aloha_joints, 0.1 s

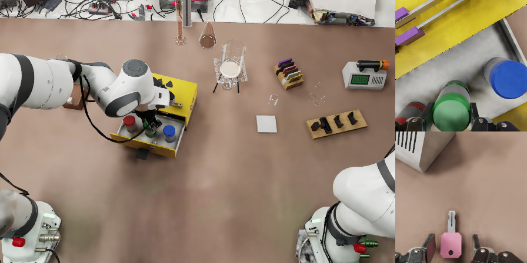R joints -36 48 -12 -92 54 134 -115, 545 -973 19, 38 22 -90, 51 -86 0, 48. L joints -49 12 0 -133 2 145 -6, 349 139 117, 0 0 -100, -69 -72 0, 46. Camera -198 -30 1184, 44 -1 -90, 2 -100 2
[-0.849, 0.203, -0.005, -2.320, 0.031, 2.523, -0.105, 0.52, -0.624, 0.839, -0.208, -1.612, 0.937, 2.345, -2.013, 0.54]

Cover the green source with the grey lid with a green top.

[-0.849, 0.200, -0.005, -2.322, 0.031, 2.521, -0.105, 0.06, -0.624, 0.832, -0.208, -1.624, 0.936, 2.343, -2.016, 0.54]
